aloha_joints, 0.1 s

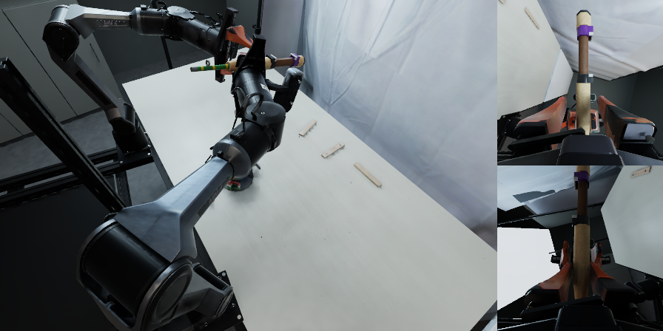R joints 26 74 -61 90 43 12, 271 -3 401, 39 92 -10, -27 1 -96, 26. L joints -9 79 -64 -91 50 -7, 305 25 389, 38 -92 -12, 27 -1 96, 52. Camera 14 -423 688, 33 51 -79, 84 -54 1
[-0.157, 1.380, -1.112, -1.585, 0.876, -0.124, 0.52, 0.453, 1.286, -1.062, 1.565, 0.752, 0.202, 0.26]

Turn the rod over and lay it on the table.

[-0.184, 1.403, -1.141, -1.578, 0.838, -0.142, 0.53, 0.453, 1.286, -1.062, 1.565, 0.752, 0.202, 0.00]
